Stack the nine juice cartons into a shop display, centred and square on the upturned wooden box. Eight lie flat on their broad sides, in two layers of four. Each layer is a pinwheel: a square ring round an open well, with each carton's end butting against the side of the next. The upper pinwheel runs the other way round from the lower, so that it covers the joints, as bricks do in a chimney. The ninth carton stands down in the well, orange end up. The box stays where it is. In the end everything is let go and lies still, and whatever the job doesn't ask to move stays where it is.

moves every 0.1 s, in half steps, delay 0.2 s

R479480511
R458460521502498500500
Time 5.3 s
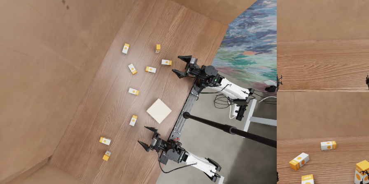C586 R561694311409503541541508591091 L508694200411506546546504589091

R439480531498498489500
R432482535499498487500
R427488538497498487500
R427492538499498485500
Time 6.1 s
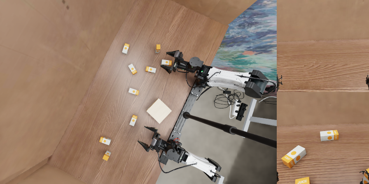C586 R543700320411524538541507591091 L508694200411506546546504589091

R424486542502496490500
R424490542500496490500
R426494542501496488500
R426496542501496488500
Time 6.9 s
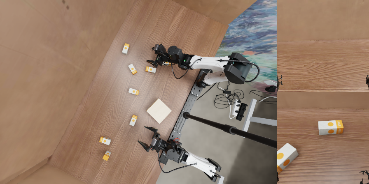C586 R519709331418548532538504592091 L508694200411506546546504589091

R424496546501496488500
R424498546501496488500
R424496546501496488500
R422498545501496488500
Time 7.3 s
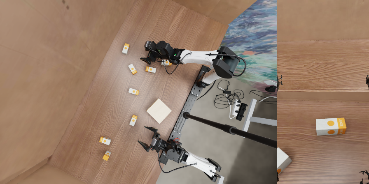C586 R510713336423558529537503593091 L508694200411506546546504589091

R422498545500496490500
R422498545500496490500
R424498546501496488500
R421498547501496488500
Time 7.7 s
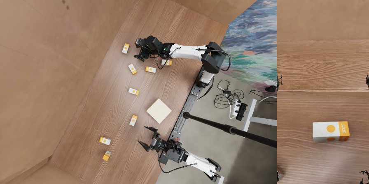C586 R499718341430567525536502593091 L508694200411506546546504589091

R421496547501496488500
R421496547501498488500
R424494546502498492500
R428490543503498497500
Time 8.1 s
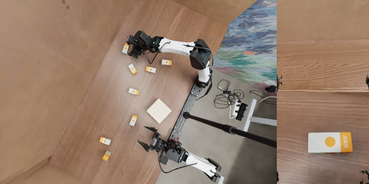C586 R489721347439577520534502594091 L508694200411506546546504589091

R445488532504498499500
R468500521504498499500
R487508511
R494514507504500499500
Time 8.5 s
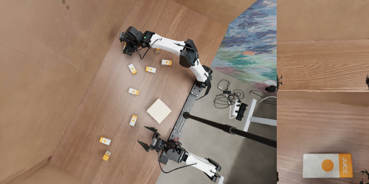C586 R479723352444581518533502594091 L508694200411506546546504589091

R499518506502500499500
R501526504
R503530503501500494500
R506536501500500492500
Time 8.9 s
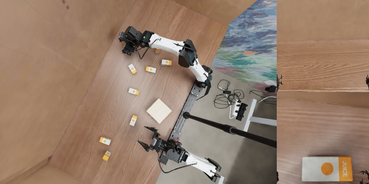C586 R479723352443580518532501595091 L508694200411506546546504589091

R506536501500500492500
R506532501499500494500
R503522503
R503518503
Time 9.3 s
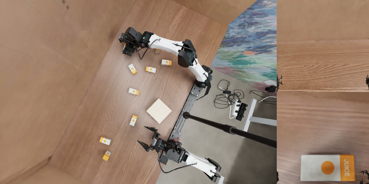C586 R480726351445582517532502595091 L508694200411506546546504589091

R503518503
R503518503
R503518503
R503518503
R503514503
R501506502
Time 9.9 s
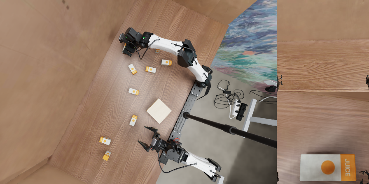C586 R480728351446582517532502595091 L508694200411506546546504589091

hold
hold
hold
hold
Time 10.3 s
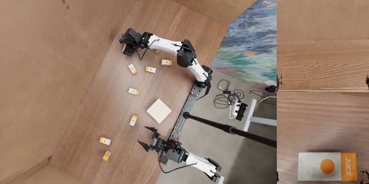C586 R480729351446583517532501595091 L508694200411506546546504589091

R499508506
R496518509497500503500
R496528509
R498534510
R498534508
R499530506
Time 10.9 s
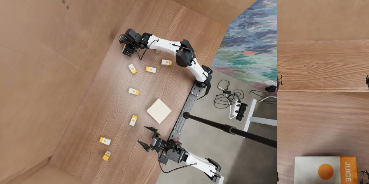C586 R479732353446582518532501595091 L508694200411506546546504589091

R497522505
R497510505
R497508505
R497508505
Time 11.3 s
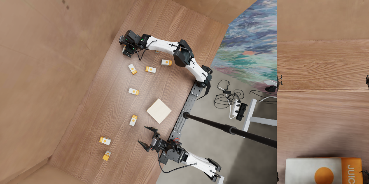C586 R479737353446583518533501595091 L508694200411506546546504589091

R494506507
R496506509
R497504512501502502500
R497498514
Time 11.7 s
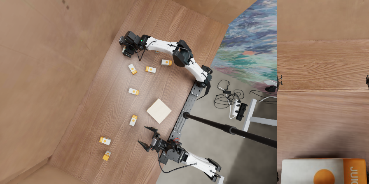C586 R479740353447583517533501595091 L508694200411506546546504589091

R497492512
R500492508
R500494508
R500494508
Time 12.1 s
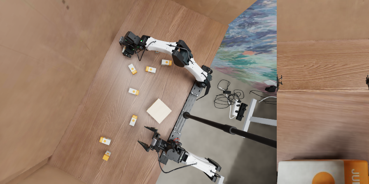C586 R478740353446583518533501595091 L508694200411506546546504589091

R501494506
R499494504
R498494501
R498494500
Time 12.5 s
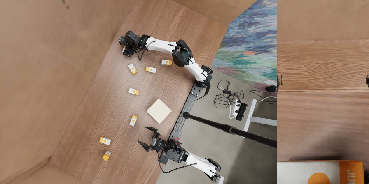C586 R479740354446582518533501594091 L508694200411506546546504589091

R496494499
R498494500
R498496500
R498496500
R498496500
R498496500
R498496500
R498496500
R498496500
R498496500
R498496500
R498496500
R498496500
R498496500
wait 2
R498496500500500500478
R498496500500500500478
R498496501502498500490
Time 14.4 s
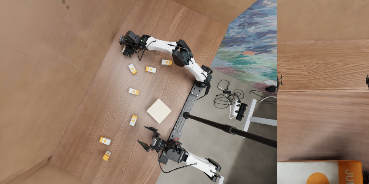C586 R479740355446582518533501594085 L508694200411506546546504589091

R498496500502498500492
R498496500500500500492
R498496500500500500492
R493466503503500507490
R488438505505500512490
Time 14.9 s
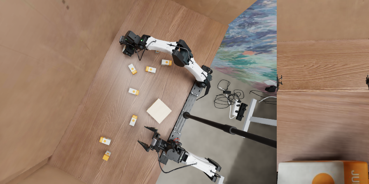C586 R479740355446582518533501594078 L508694200411506546546504589091

R488428505505500512490
R488418507507500514490
R493412478507494514490
R500410449505488514490
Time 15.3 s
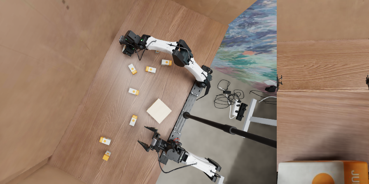C586 R478739355445582519533501594078 L508694200411506546546504589091

R506424438502486511490
R518444424501480506490
R530462417499476504490
R543470414500476502490
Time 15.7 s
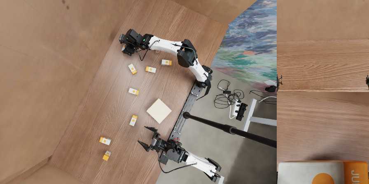C586 R479728350440578519529500596078 L508694200411506546546504589091

R544464416499474504490
R543460414501474506490
R543460414501474506490
R545464412499474504490
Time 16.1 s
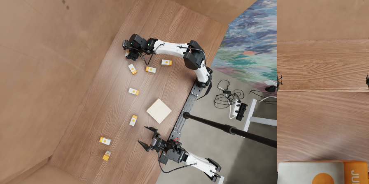C586 R486725338438578512519500598078 L508694200411506546546504589091

R547468413499472504490
R547470413499472506490
R547474413499472506490
R547474413499472504490
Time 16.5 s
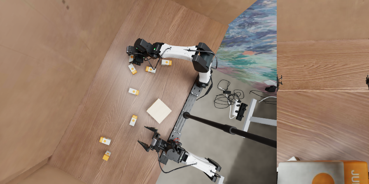C586 R493721327436577505507500600078 L508694200411506546546504589091

R550476411499474504490
R552478411501474504490
R551480413499474506490
R551482413499474504490
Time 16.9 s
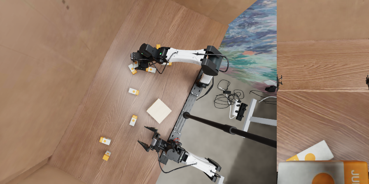C586 R499718317435576498497499600078 L508694200411506546546504589091

R553484414499474504490
R553484414499474504490
R555484414499474504490
R557490415498474501490
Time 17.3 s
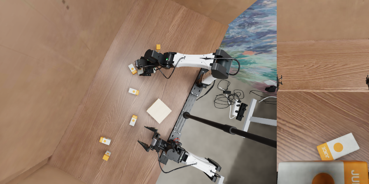C586 R506715305435575492485498599078 L508694200411506546546504589091

R563496414496474499490
R550502438497480497490
R550502438497480497490
R551500432498480500490
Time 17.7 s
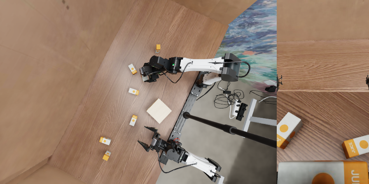C586 R514712292435574483473498596078 L508694200411506546546504589091

R562498418496476499490
R563496416496474499490
R562498420498476500490
R562502420498476500490
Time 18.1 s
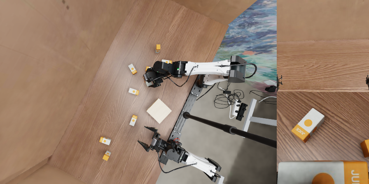C586 R519711284436574478464497593078 L508694200411506546546504589091

R563504424498478500490
R562506428500480498490
R564508429501480496490
R564510431499482496490
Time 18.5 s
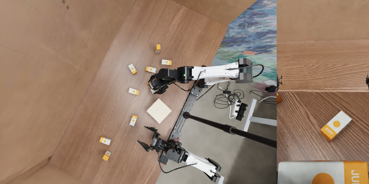C586 R526709272438573471453496588078 L508694200411506546546504589091

R563512435499482496490
R562514437499484496490
R560516436501484496490
R559518440501486496490
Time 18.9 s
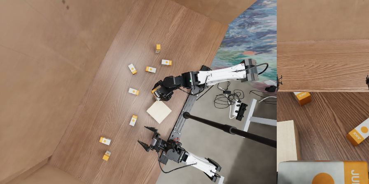C586 R534707260442572463442495581078 L508694200411506546546504589091

R546518462499492496490
R540518468499496496490
R534518471499498498490
R532516469499498498490
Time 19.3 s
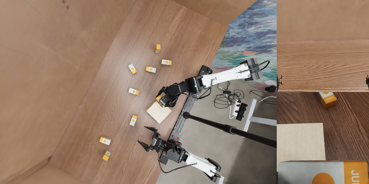C586 R540707249445572457434494575078 L508694200411506546546504589091

R528516478499500498490
R520524492501502494490
R516532502504504493490
R515538508504504491490
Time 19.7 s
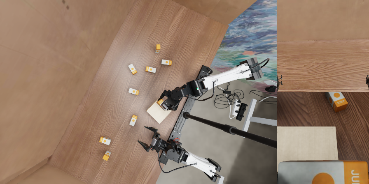C586 R543706244446571454431494572078 L508694200411506546546504589091

R515544506505502489490
R515548506505502489490
R515548506505502489490
R515546506505502489490
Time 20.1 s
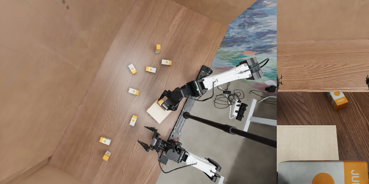C586 R543708244446572455431494573078 L508694200411506546546504589091

R515538506502502490490
R515534506502502490490
R515530506502502492490
R515530506502502492490
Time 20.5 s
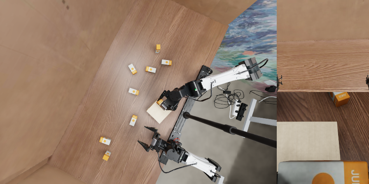C586 R543710244448573456431495573078 L508694200411506546546504589091

R515530506502502492490
R515530506502502492490
R511524505501502494490
R508514502
R504506501
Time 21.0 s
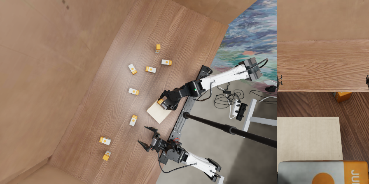C586 R544712245449574456431496573078 L508694200411506546546504589091

hold
hold
hold
R500514492503496497490
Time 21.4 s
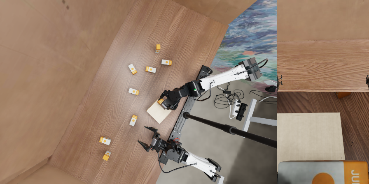C586 R545714245450575457432496573077 L508694200411506546546504589091

R499526485503494495490
R497536485504494493490
R497534487504494493490
R500530492504494493490
R499524494503496495490
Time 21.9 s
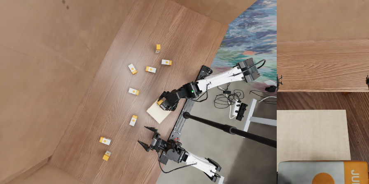C586 R545718243453577457431498572077 L508694200411506546546504589091

R499516496503496497490
R499516498
R499512498
R499512498503496497490
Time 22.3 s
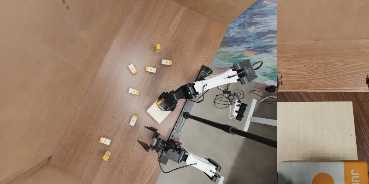C586 R545722243456580458430499571077 L508694200411506546546504589091

R500514500503496497490
R500512500
R498506500502498499490
hold
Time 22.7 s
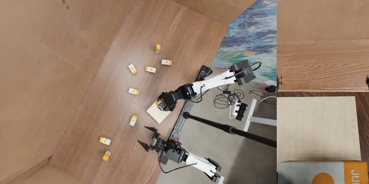C586 R545725242458581458430500571077 L508694200411506546546504589091

hold
hold
hold
hold
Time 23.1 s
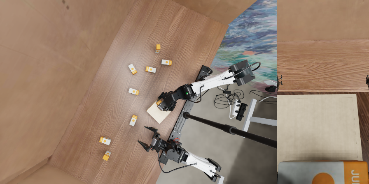C586 R545725242459581459430501571077 L508694200411506546546504589091

R499496498
R496496499
R496496499
R496496499
R496496499
R496496499
R498496500
R498498500
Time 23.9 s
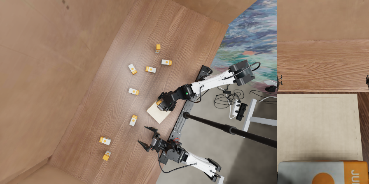C586 R545725242459581459429500571077 L508694200411506546546504589091

R498496500
R498498500
R498498500
R498496500
hold
R498498500
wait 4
R498498500500500502514
R498498500500500502514
R498498500500500502509
hold
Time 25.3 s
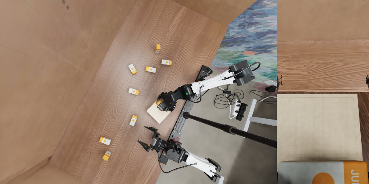C586 R545725242459581459429500571085 L508694200411506546546504589091

hold
hold
R498482500497500505500 L495482521501500496470
R497464497495500511500 L490462541501498494470
R494454499495500513500 L484472558498494481487
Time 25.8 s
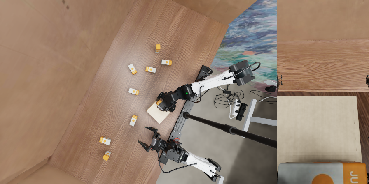C586 R544725242459581459429500571090 L508693201412507547547504588074

R494454499494500515500 L475482554495486476500
R496454499495500513500 L470498550494480472500
R496450499492500515500 L470504550495480470500
R485442519493510511500 L473498547498480475500
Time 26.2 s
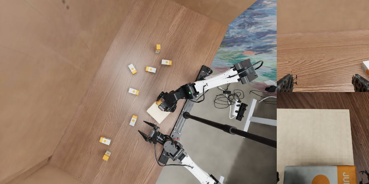C586 R543718242453576456429497571090 L507695214416525549551502586061

R472440539494520507500 L475492545501484478500
R464442549495524503500 L481494539503486480500
R465454562494534499500 L480498549501488478500
R473468572496542493500 L480502561500490475500
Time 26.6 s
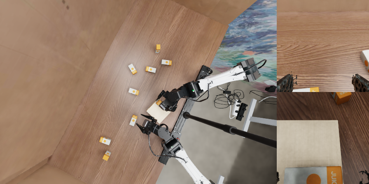C586 R541712244448574457432495574090 L504700222419541542546501589061

R477490581497550485500 L480508569499490471500
R474504584498552481500 L481510572497490469500
R474502586498554481471 L481510574499490469500
R474504586496556481471 L482510578501490469500
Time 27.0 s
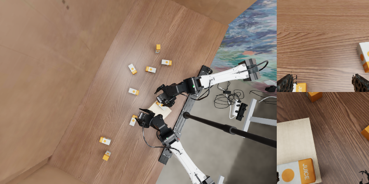C586 R537708255444576467448498585090 L502704231426558536543499590061

R475500587498556483487 L484512578501492469500
R474498586497558485500 L485514581500494467500
R475500587497558485500 L487516583500494467500
R477500589497558485500 L488516586500496465500
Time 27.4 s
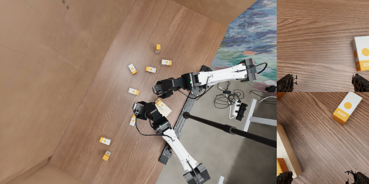C586 R533708267445581482472502596061 L499709241437573527538498592061

R479502590497556485500 L490518586500496465500
R477502589497556485500 L490518586500496465500
R479502588497556485500 L490518586500494465500
R479502590499556485500 L490518586498494465500
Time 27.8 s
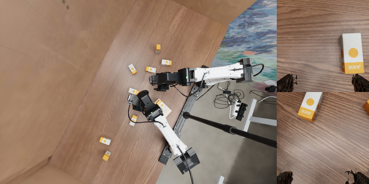C586 R530707280449586496500504600061 L497714253453586520535497594061

R480502586499554487500 L489514582501496469500
R484504578500550490500 L491510574502496476500
R489506565500544490500 L495506558502496482500
R495512548500532490500 L500512535501498488500
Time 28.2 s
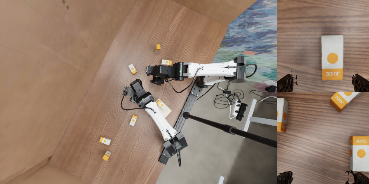C586 R526706292456589508525504597061 L496718264470594514532496595061

R498516536500524492500 L505520515500498492500
R503518530500518492500 L508522502497500495500
R504518526500514492500 L507522497497500495500
R505516524500512492500 L507526496495500495500
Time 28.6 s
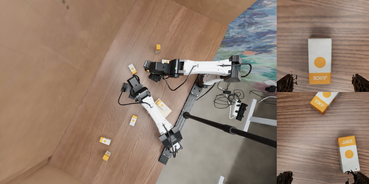C586 R524707298461591514538503592061 L495720269476596514530494595061

R503516521500512492500 L510530492493500494500
R503514521500512492500 L511536490491500494500
R503514521502512492500 L511538488491500494500
R504512519501510494500 L511536488491500494500
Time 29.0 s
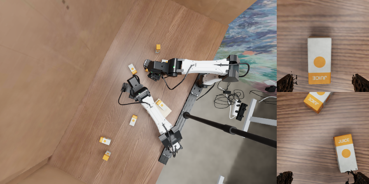C586 R524709300464592515541502591061 L495720269476596514530494595061

R504510517501508496500 L509530490493500494500
R505508515501508496500 L508526494495500497500
R505508514501508496500 L508524494495500497500
R505508514501508496500 L506522493495500497500
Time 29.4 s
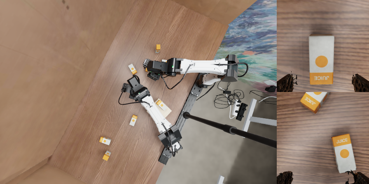C586 R524710301465592515543501590061 L496722268477597512530495595061

R505508514501506496500 L505520495
R504508511501506496500 L505518495
R503504507 L505514497
L502506500
